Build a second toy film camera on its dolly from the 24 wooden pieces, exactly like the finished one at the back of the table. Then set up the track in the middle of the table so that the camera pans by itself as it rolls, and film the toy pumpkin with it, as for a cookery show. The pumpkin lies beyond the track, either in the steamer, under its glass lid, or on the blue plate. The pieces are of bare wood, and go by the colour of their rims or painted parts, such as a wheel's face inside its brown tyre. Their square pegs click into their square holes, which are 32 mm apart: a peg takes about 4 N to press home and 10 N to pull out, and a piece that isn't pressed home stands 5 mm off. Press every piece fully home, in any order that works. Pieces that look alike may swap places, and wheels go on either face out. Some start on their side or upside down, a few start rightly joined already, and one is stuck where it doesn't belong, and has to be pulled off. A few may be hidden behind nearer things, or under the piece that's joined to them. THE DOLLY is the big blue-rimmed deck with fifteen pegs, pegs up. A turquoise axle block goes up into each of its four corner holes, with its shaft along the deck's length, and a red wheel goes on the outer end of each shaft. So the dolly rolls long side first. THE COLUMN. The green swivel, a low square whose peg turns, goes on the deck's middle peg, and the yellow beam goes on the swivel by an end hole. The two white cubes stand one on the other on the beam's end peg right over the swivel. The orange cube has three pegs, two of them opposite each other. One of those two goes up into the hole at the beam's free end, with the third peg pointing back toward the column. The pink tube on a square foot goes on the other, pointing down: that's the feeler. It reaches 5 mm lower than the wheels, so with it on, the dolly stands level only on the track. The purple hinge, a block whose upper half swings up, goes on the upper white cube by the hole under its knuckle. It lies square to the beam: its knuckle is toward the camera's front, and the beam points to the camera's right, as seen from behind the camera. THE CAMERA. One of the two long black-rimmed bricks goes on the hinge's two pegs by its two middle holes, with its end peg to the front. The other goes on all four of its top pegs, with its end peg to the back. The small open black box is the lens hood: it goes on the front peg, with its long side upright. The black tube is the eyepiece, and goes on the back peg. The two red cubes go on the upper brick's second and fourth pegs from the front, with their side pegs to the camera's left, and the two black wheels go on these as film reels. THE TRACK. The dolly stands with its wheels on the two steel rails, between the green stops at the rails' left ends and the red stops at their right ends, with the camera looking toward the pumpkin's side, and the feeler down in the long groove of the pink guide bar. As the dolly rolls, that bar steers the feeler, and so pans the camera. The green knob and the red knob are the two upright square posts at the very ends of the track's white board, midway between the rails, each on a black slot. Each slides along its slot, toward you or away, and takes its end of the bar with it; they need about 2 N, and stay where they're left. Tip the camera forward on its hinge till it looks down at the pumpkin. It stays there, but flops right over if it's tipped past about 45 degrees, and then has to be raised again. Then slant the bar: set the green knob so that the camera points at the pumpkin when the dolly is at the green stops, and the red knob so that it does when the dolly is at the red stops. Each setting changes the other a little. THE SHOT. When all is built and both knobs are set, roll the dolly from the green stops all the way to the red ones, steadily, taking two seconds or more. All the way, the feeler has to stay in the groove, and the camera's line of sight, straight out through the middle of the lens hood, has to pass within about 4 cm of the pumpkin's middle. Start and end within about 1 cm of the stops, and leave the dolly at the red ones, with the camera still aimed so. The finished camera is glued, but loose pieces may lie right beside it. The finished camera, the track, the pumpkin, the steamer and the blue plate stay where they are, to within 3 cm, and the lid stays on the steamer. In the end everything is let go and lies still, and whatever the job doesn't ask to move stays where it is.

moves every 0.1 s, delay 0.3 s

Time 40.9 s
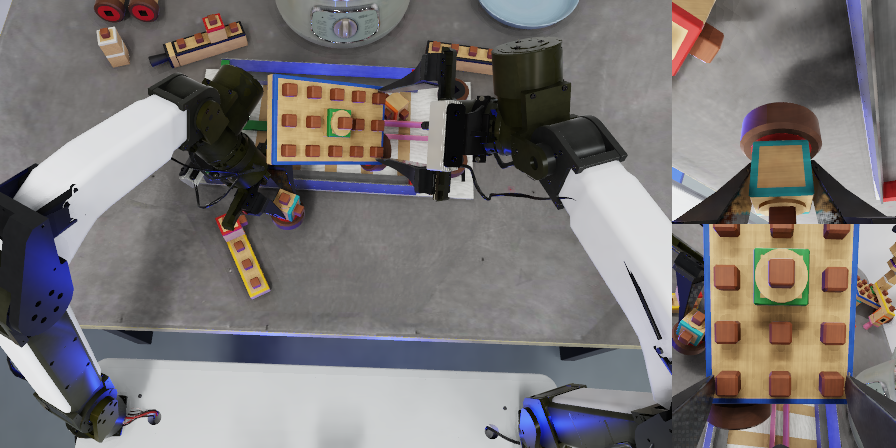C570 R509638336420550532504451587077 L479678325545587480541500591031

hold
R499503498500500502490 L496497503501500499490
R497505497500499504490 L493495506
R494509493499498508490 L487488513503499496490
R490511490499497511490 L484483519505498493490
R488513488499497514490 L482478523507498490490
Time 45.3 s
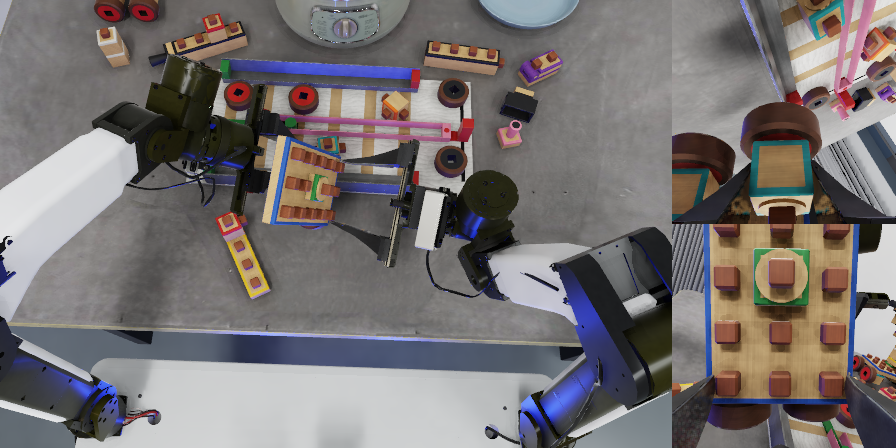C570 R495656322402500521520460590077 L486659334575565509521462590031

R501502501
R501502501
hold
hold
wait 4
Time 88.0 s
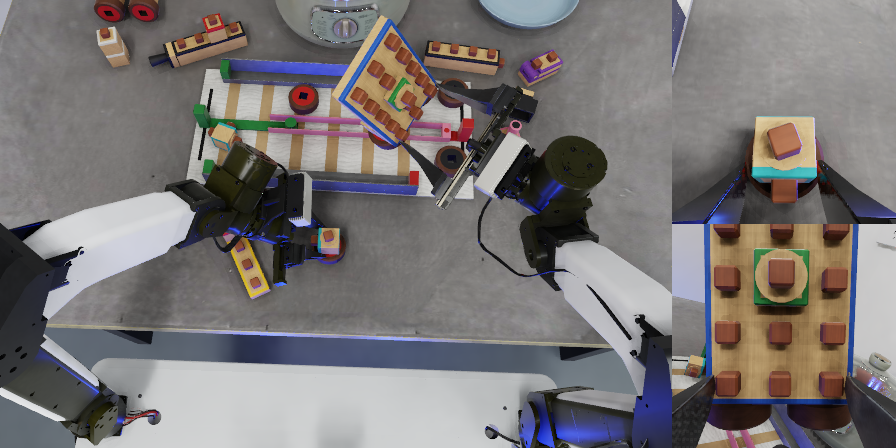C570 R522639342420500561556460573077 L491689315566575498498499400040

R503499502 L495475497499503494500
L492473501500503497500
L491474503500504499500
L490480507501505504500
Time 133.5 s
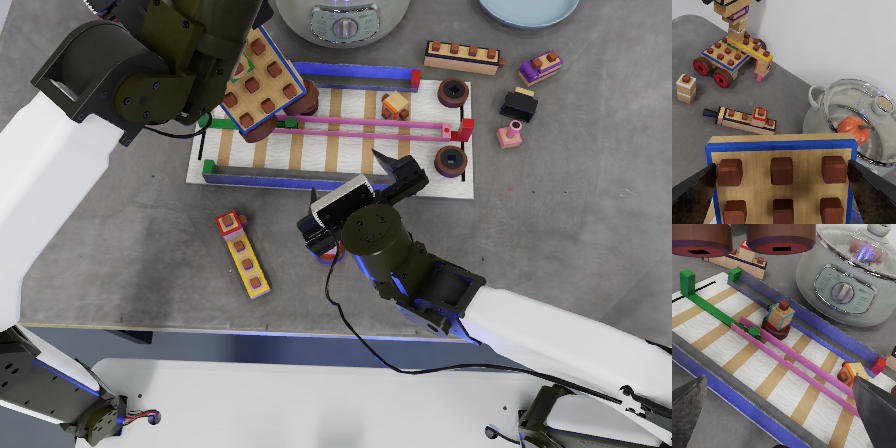C570 R498655330467542585585474546087 L460608353482553582585466541077

R491507522497484502462 L501498500
R491508527497482502462 L501498500
R494508523497484501476
R493509522497484501494
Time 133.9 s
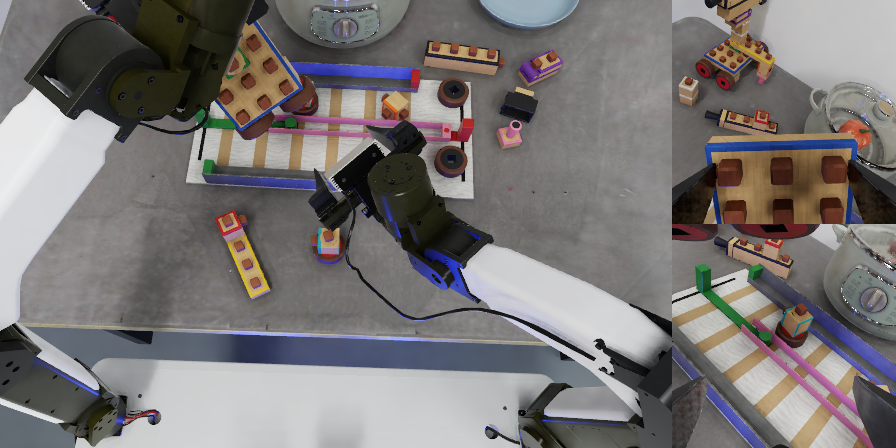C570 R497659340452546575576479561080 L459608353481553582585466541077

R492511526496482502500 L500498500
R495512521496485501500
R495512519496484501500
R493513524495481502500
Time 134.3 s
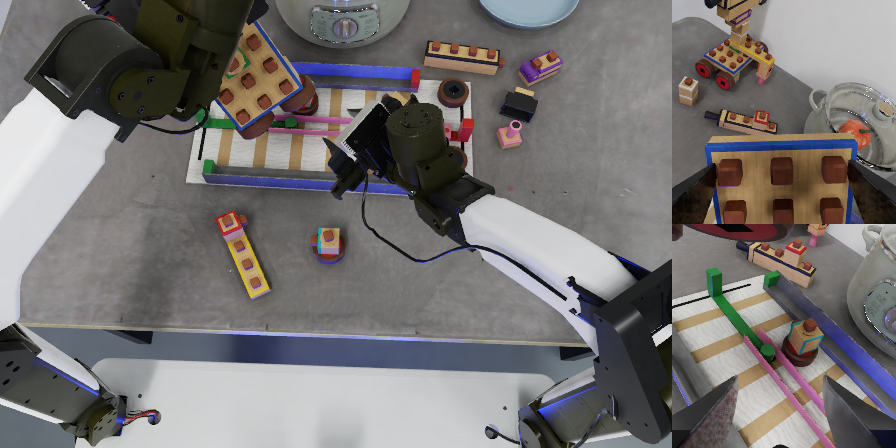C570 R496661350441547565566483573049 L459608353481553582584466541077

R496513521495484501500
R496516518495484501500
R494517521495483502500
R497518518495485501500
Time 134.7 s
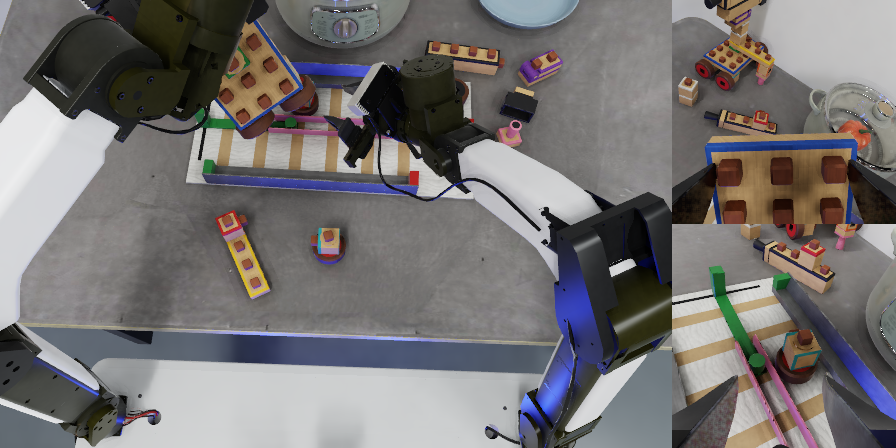C570 R495666362429549551552488584049 L459608353481553583584466541077

R496519513495487501500
R492516510496488502500
R493516508496490501500
R496514506497492501500
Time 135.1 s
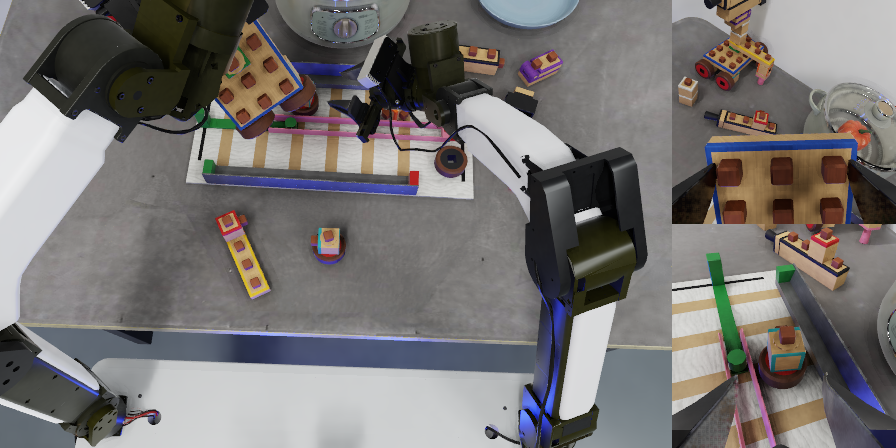C570 R495672373421551534537494593049 L459608353481553583584466541077

R495511503498493501500
R494510501498494502500
R494509500498495502500
R494509500498496501500
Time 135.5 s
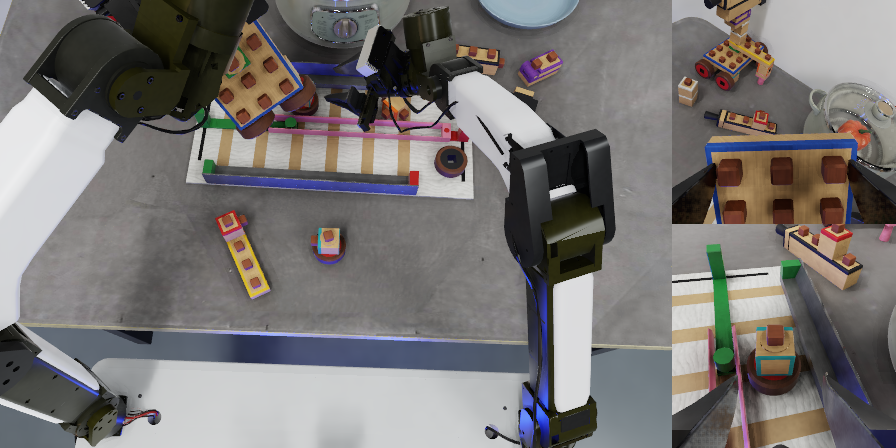C570 R493676378418551525528497596049 L459608353481553583584466541077

R495508500498496501500
R493508498498497501500
R492508497498497501500
R493505496498497501500
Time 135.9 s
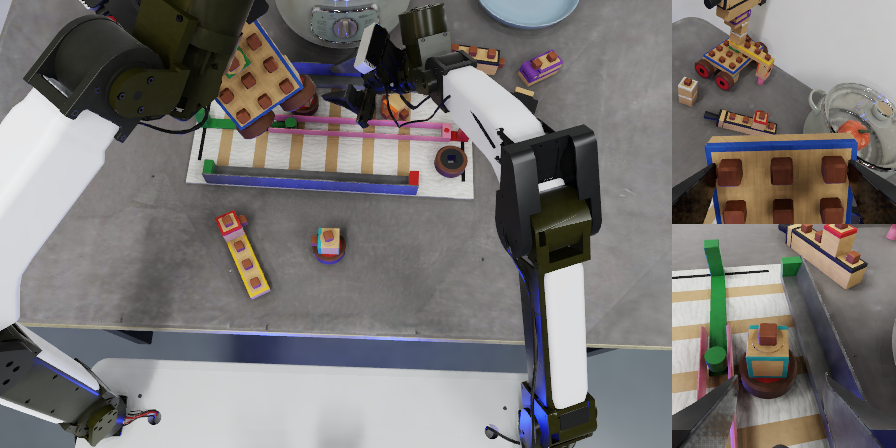C570 R492679380417551523525498597049 L459608353481553583584466541077

R497504496
R499504497
R499504497
R499504497
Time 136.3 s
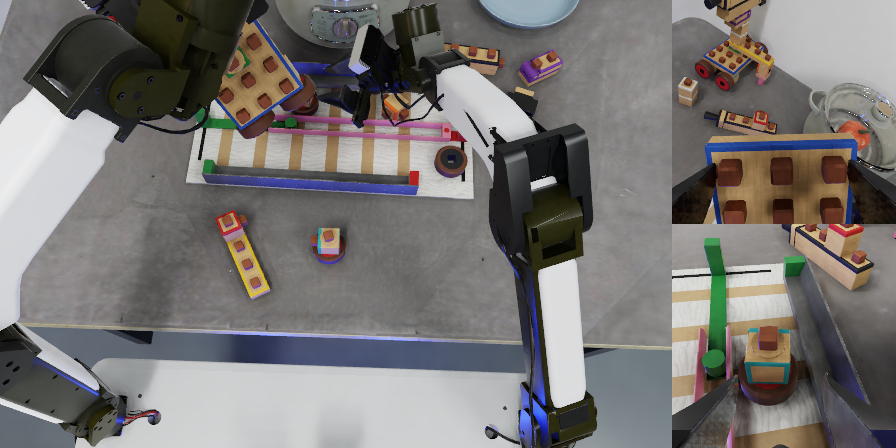C570 R490680380417551521524499597049 L459608353481553583584466541077

R499504496
R499504496
R499504497
R499504497
R499504496
R499503496
R499504497
R499504497
R499504497
R499503496
R499504496
R499503497
R499503497
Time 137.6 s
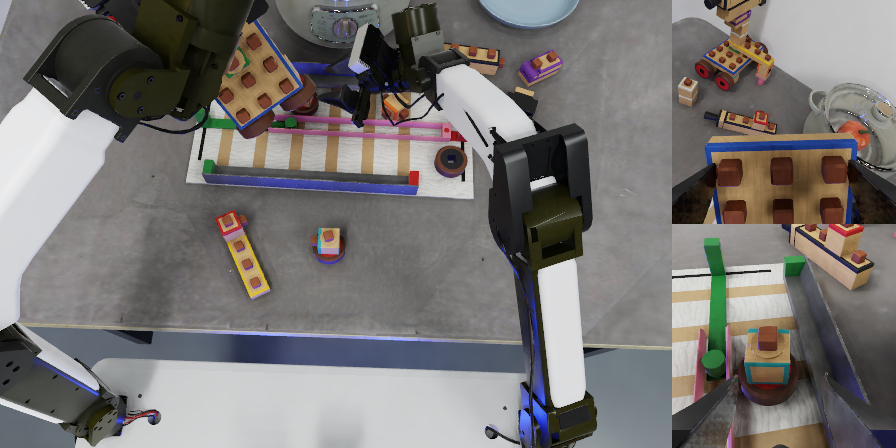C570 R490680380417551521523499597049 L459608353481553583584466541077

R499503497
R499503497
R499503497
R499503497
R500502498
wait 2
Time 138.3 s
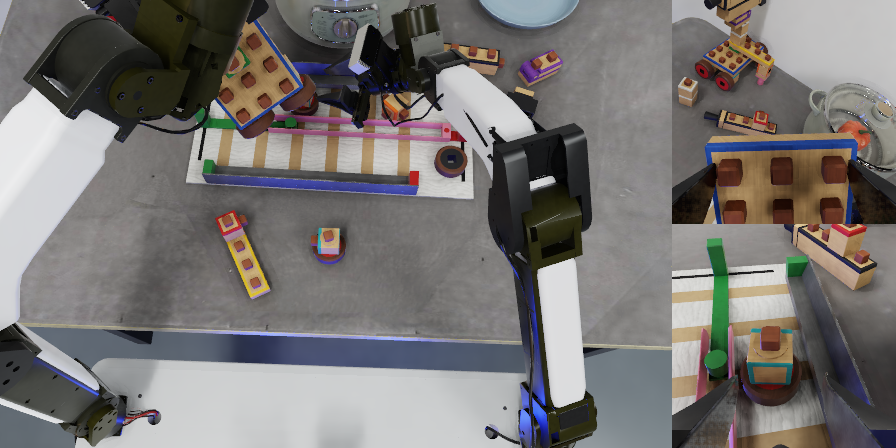C570 R489680380416551520523500597049 L459608353481553583584466541077

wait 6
R497502500500501501500
R494503500
R488504500
R483505500501502501500
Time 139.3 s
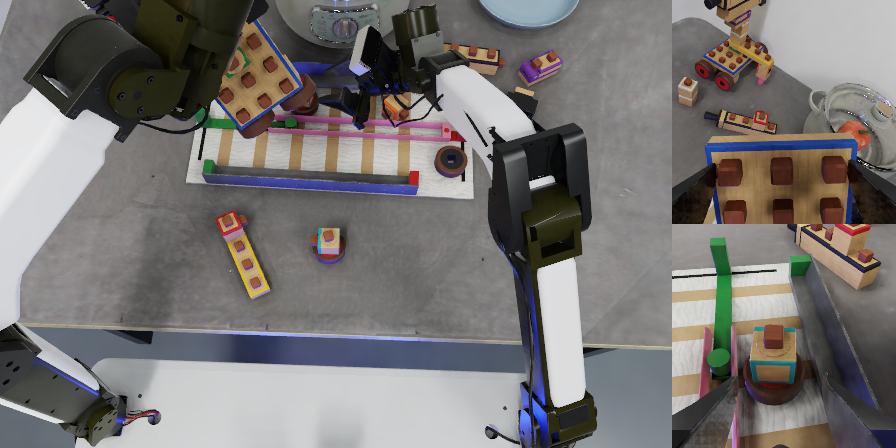C570 R489681379416550519522500598049 L459608353481553583584466541077

R481508502
R482508505
R487506506
R490503506
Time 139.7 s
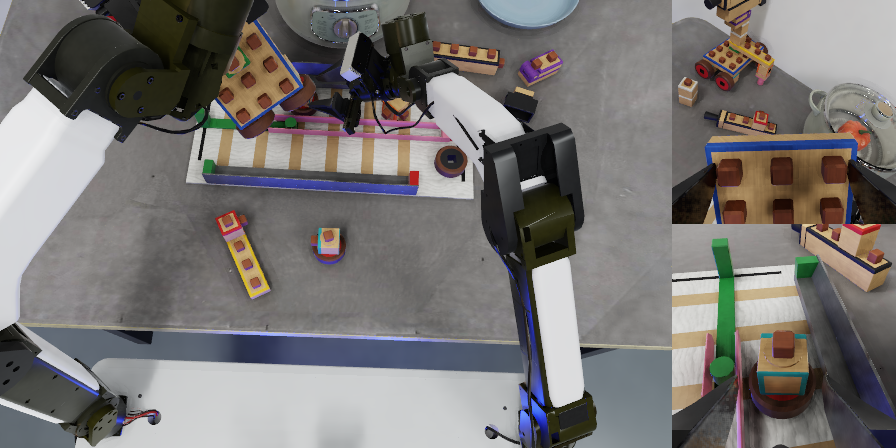C570 R485683378415549519522501597049 L459608353481553583584466541077

R494500506
R497499505
R499499504
R499499503
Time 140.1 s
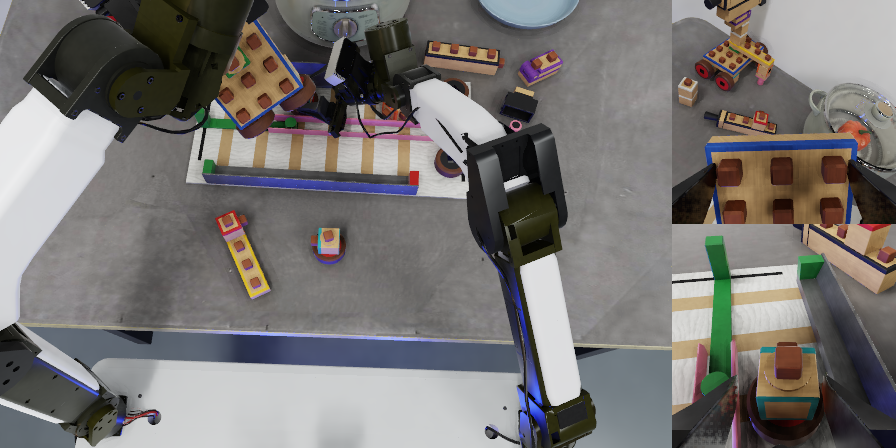C570 R480686379415549519523501597049 L459608353481553583584466541077

R500499503501502500460
R499498503501502500460
R499498503501502499465
R500499502501501499470
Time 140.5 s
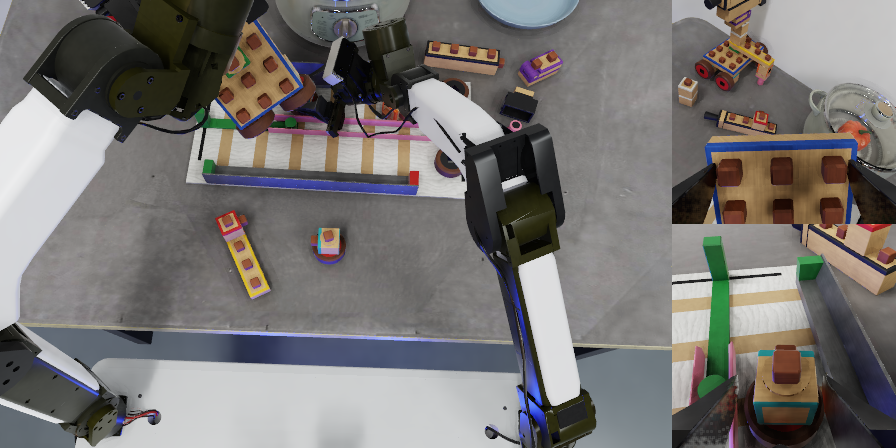C570 R480686379415549520523501597042 L459608353481553583584466541077

R500499502501501499470
R500498502501501499470
R500495501
R500493501
